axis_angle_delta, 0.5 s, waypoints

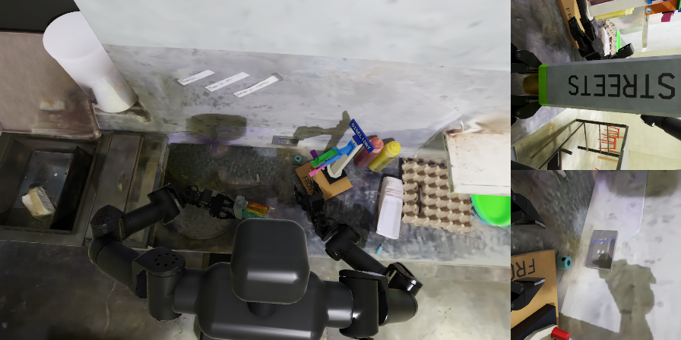R 441 -162 58, 90 32 -30, 35 -93 7, 63. L 276 95 120, -18 -95 -26, -98 19 0, 25. Camera 37 29 1284, 34 2 -94, 8 -100 1

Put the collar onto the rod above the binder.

right position: 9.5 1.4 -1.7; rotation: -0.01 0.89 -0.46 14.3
left position: 0.0 0.0 0.0; rotation: -0.59 -0.35 0.73 0.1; gripper: 0.0
